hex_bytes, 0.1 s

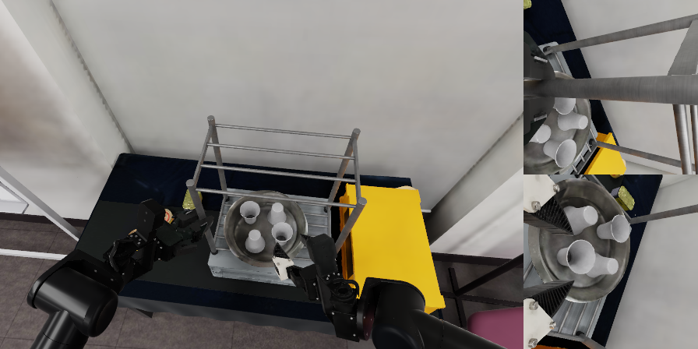R 80 806 333, -25 65 72, 94 0 34, 66. L -149 702 361, 55 47 69, 78 0 -63, 18. Camera 1051, 0 82 58, 100 0 0

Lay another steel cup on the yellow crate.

7F38068078047F77FA342800800800800800800FFF
